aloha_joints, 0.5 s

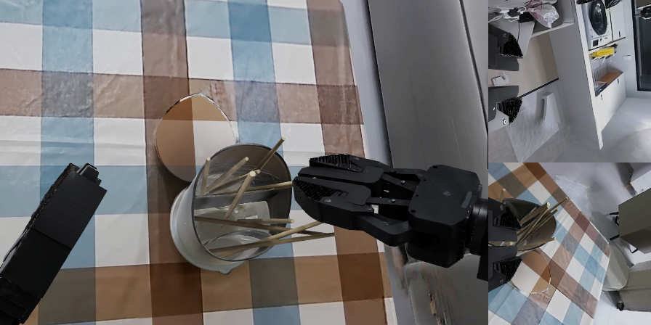R joints -28 -45 61 -99 -60 24 2, 421 -38 192, 40 67 -63, 68 -68 -29, 5. L joints 12 53 -38 -97 118 -11 -54, 384 196 341, 80 -53 28, -33 0 94, 19. Camera 297 206 709, 25 -31 -92, -8 -95 30
[0.209, 0.918, -0.661, -1.700, 2.059, -0.189, -0.950, 0.23, -0.491, -0.788, 1.058, -1.730, -1.043, 0.424, 0.030, 0.06]

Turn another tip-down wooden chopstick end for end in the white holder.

[0.209, 0.918, -0.661, -1.700, 2.059, -0.189, -0.950, 0.23, -0.497, -0.916, 1.009, -1.880, -1.137, 0.476, -0.003, 0.00]
